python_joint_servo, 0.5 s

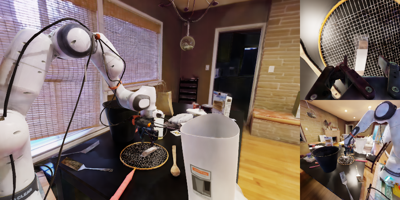R joints 0 25 -1 -118 0 142 -7, 587 -10 87, -2 0 -100, -12 99 0, 70. Camera 8 -600 539, 70 68 -22, 70 -71 1
arm.servo_j([0.002, 0.431, -0.022, -2.064, -0.003, 2.484, -0.124])
arm.gripper.move(0.070)

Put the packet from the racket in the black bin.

arm.servo_j([0.002, 0.444, -0.022, -2.053, 0.007, 2.491, -0.118])
